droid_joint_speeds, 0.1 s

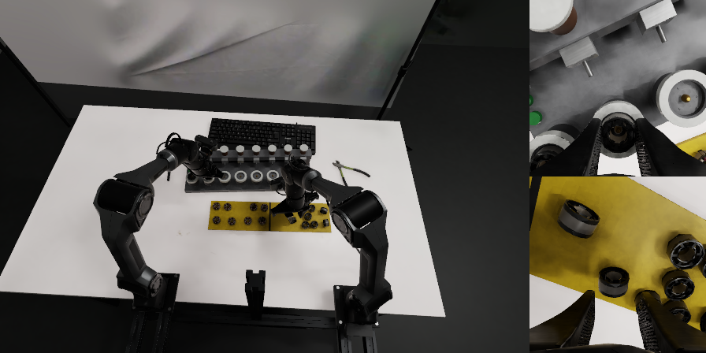R joints 35 115 -73 1 65 6, 264 -115 55, -17 -9 -98, 44 -90 0, 33. L joints -15 108 -69 -4 43 8, 387 198 86, 24 -9 -97, -34 -94 0, 25. Camera -131 -20 983, 50 1 -86, 6 -100 2

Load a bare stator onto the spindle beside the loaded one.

[0.00, 0.00, 0.00, 0.00, 0.00, 0.00, 0.68, 0.01, -0.01, 0.02, 0.01, -0.03, -0.03, 0.62]
